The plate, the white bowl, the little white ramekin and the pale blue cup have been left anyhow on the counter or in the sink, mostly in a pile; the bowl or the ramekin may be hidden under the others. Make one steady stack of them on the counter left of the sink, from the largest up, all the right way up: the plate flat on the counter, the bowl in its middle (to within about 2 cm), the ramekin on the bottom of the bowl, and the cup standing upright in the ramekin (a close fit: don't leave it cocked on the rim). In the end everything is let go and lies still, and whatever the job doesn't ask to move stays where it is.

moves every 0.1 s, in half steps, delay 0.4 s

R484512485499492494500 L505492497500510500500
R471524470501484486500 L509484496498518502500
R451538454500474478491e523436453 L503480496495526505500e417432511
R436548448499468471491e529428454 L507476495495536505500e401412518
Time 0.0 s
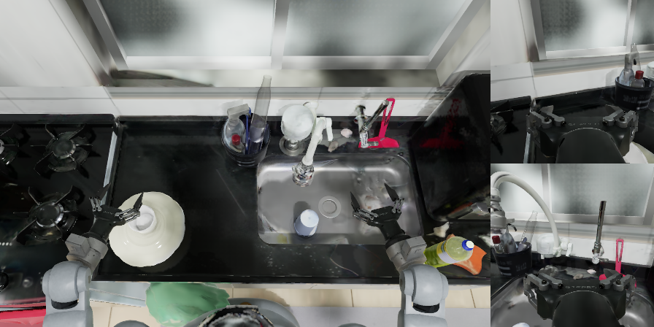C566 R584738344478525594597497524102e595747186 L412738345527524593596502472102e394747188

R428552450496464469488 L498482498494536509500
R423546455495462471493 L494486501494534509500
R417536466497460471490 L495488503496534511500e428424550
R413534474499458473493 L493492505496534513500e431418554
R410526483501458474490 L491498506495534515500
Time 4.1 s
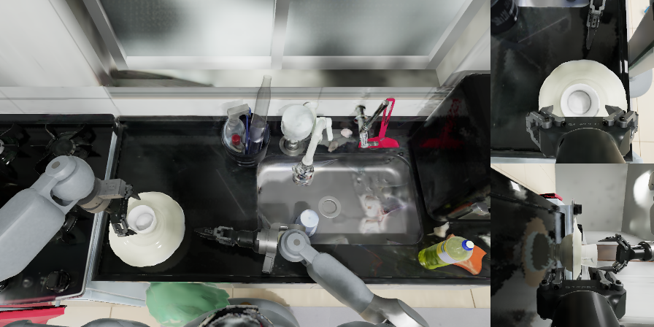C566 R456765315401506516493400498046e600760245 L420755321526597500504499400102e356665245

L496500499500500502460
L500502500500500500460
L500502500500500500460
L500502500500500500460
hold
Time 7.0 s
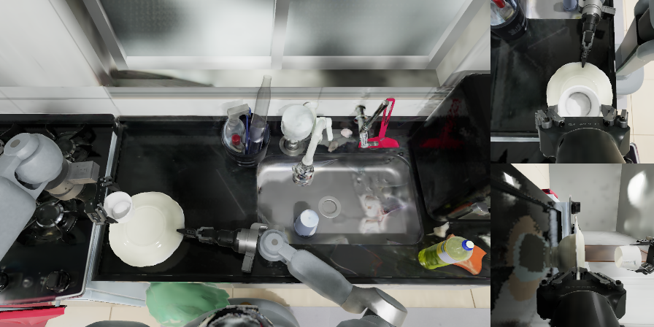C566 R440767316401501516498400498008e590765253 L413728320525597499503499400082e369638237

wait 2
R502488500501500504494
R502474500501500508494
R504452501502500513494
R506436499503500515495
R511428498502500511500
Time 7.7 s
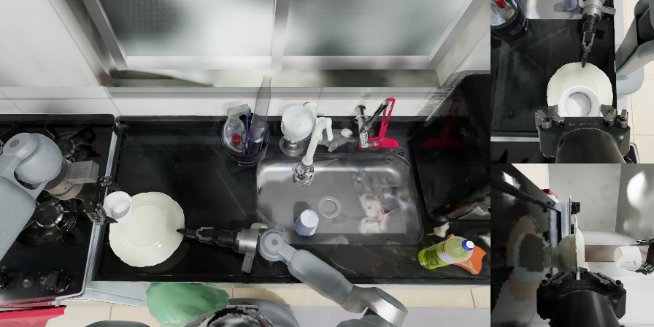C566 R440766316401501515499400498007e591764253 L413728320526597499503499400082e369638237

R515426497501500506500
R515418497503500507500
R513422498503500505500
R509440498
R507446497503500505498
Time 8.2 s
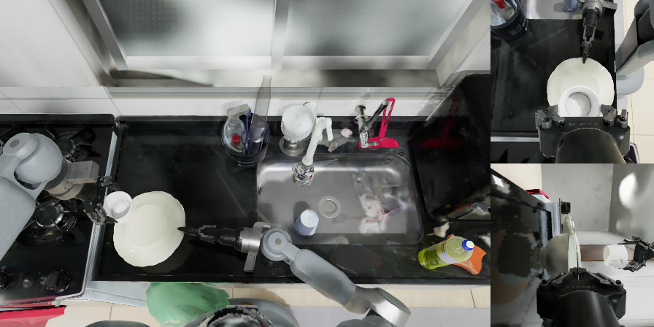C566 R443758316401496515504400498003e592764252 L413728320526597500503499400082e369638237

R502460498e508492512
R500466500503500505498e504494509
R496472497503500507498
R497472495501500506498
R496472497501500506498
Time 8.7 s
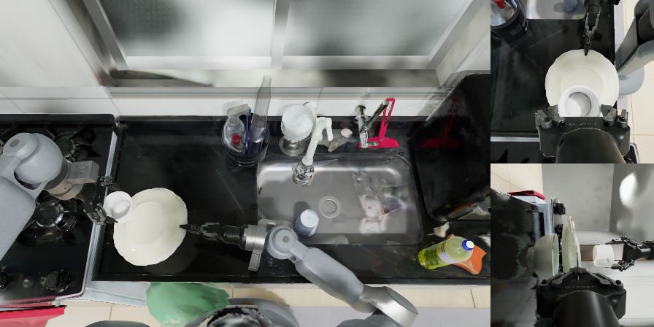C566 R446750316401497516502400498003e596761253 L413728320526597500503499400082e369638237

R496472497503500507498
R498478500
R500488500
R500494500
R500496500
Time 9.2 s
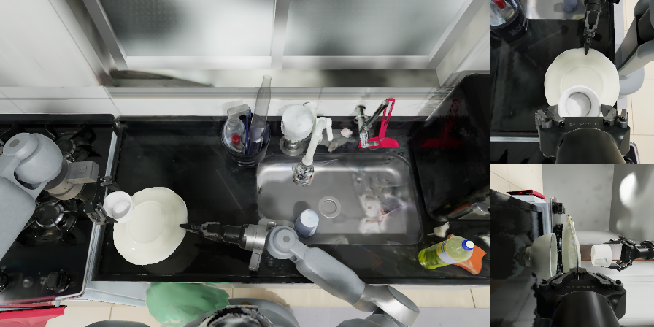C566 R446748315401497516503400497003e596761254 L413728320526597500503499400082e369638237

hold
hold
hold
hold
hold
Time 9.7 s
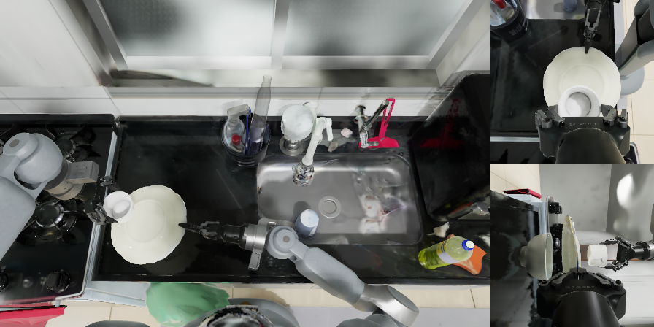C566 R446746315401495516505400497003e596761254 L413728320526597500503499400082e369638237

R503484496495498493498
R507468495490498488498
R513438494489500482498 Le521472498
R518428491486500475498 Le527464497
R520414489485500473498 L494502499
R521412494483500470498
R523410498484500467498
R524412504482502464498 Le531464500
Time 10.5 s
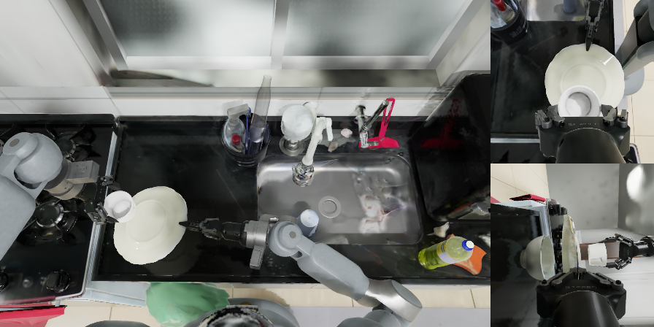C566 R447740315402508516493401507003e597757261 L413727320526597500502499400082e371635237

R526418513480504464498e451410633 Le535460500
R529424522479506461498e458380629
R534432537477510459498
R538440546477512457498
R542456548473514456498e488336565 Le530470501
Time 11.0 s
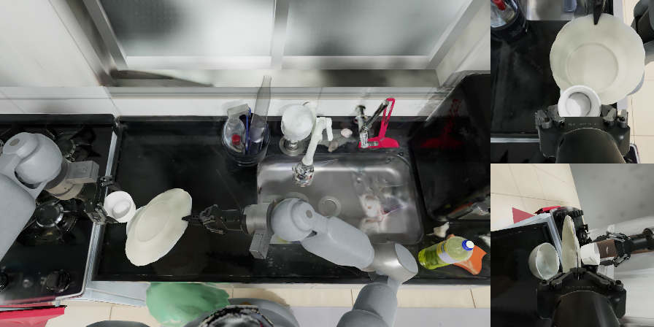C566 R454721313410541511463412528003e592742287 L413728320526597500502499400082e374632237

R546466551471516456498e515308537 Le532466502
R558482560471524456498
R566490563473528456498
R573496548471532460498e529328467 L506514499
R580498541472540464498 L511526498e517484509
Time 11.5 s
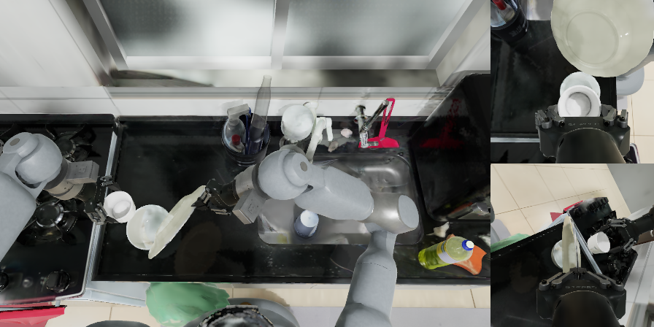C566 R463708317433574502437441551003e585707311 L413728320526597500502499400082e377628237

R584500528475544471498 L516544491e512488514
R586504510474546475498e531404443 L516554491
R582508495475546481498e537392421 L519560487
R577508490478548486498 L521560488
R577514482480548488498 L521560488
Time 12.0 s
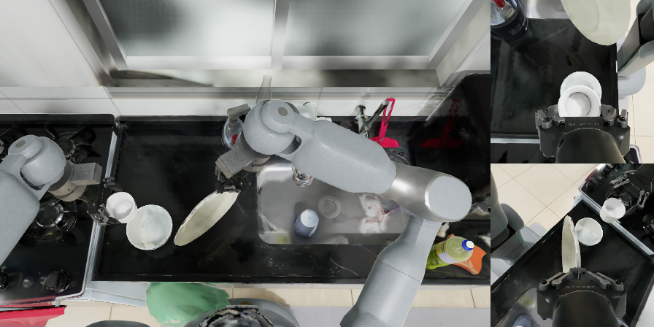C566 R479707325461592492440481578003e590664306 L414731321526597500503500400082e379627238

R571518477479546492498 L521560488
R569526470476548496498 L518550489
R563530467476550498498e496424398 L516542491
R556534460475550502498e497442406 L513530494e492512519
R551538456477548504498 L509522494498500500490e494510513
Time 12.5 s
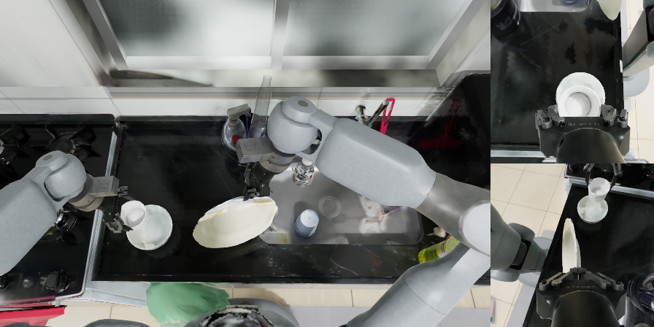C566 R496711320468593485475507597003e597638285 L418746319525597500503500400082e377629244

R543544453476548510498 L507510497
R535546454475550514498e528496438 L504502499
R527550454474548518498e532506447
R522552459474548520498
R510556467473548524498
